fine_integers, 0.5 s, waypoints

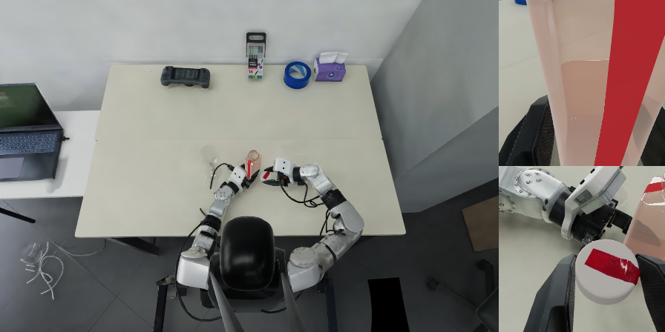R 321 -62 131, 14 84 -52, 99 -16 0, 38. L 392 -17 40, 75 -64 -15, -65 -76 0, 43. Camera -48 10 1067, 40 -1 -92, 1 -100 2
32095,-6155,13145,-17473,-14871,-9801,3764,39161,-1691,4031,19609,-7253,16862,4264

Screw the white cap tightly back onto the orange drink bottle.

38822,-6588,18644,-16858,-15244,-9349,0,39188,-1693,4036,19607,-7259,16867,0
